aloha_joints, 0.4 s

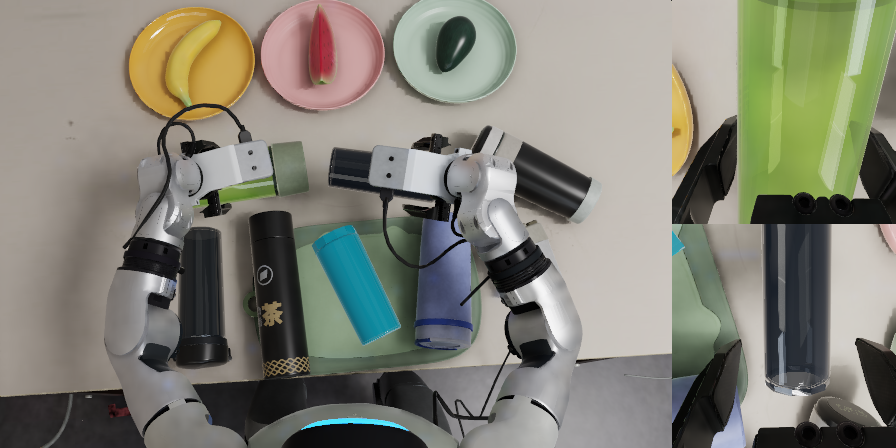R joints -54 -35 33 14 -13 37 72, 378 -92 92, 33 39 -86, 94 -15 30, 75. L joints -56 43 -40 39 13 15 -68, 394 179 47, 31 -21 -93, -95 -15 -28, 72. Camera 76 16 939, 27 0 -96, -1 -100 0
[-0.986, 0.750, -0.698, 0.683, 0.234, 0.269, -1.185, 0.88, -0.940, -0.603, 0.571, 0.242, -0.234, 0.649, 1.257, 0.91]

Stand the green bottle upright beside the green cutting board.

[-1.012, 0.794, -0.675, 0.600, 0.216, 0.323, -1.243, 0.39, -0.940, -0.603, 0.571, 0.242, -0.234, 0.649, 1.257, 0.90]
